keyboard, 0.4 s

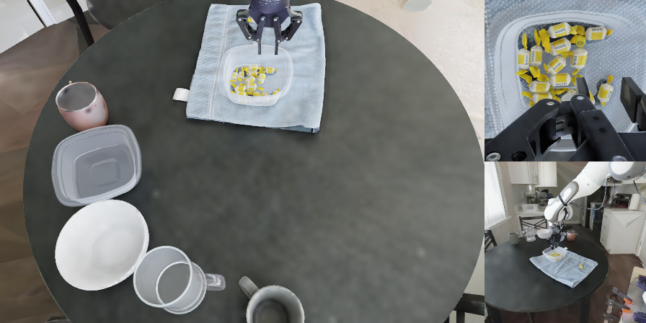R 56 538 557, 3 100 -3, 100 -3 -9, 33. Camera 655, 0 89 45, 100 0 0

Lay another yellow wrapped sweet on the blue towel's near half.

> w1 x1
